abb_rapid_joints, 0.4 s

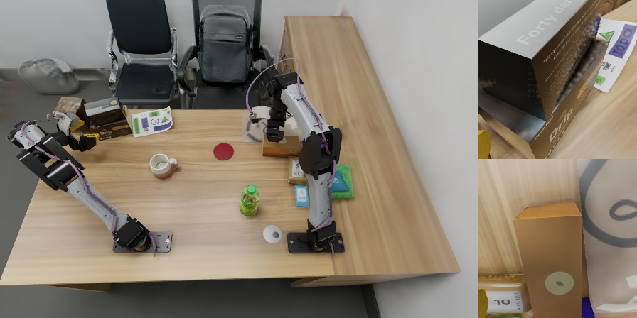R joints 20 125 127 -89 0 -65, 401 -164 154, 4 1 -100, 100 -9 4, 94. L joints 50 134 110 -64 65 88, 407 565 119, 71 -57 -41, -63 -78 -1, 94. Camera -195 -10 945, 50 -2 -87, 0 -100 2
T_ROB_R: MoveAbsJ [19.8,125.4,126.5,-88.8,-0.1,-64.9], vmax, fine, tool0;
T_ROB_R: g_MoveTo 94.4;
T_ROB_L: MoveAbsJ [50.2,133.6,110.0,-63.8,65.4,87.9], vmax, fine, tool0;
T_ROB_L: g_MoveTo 94.4;

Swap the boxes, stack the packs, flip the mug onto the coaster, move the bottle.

T_ROB_R: MoveAbsJ [19.8,127.3,128.7,-92.4,0.0,-67.4], vmax, fine, tool0;
T_ROB_L: MoveAbsJ [47.2,127.3,98.8,-56.4,69.6,84.6], vmax, fine, tool0;
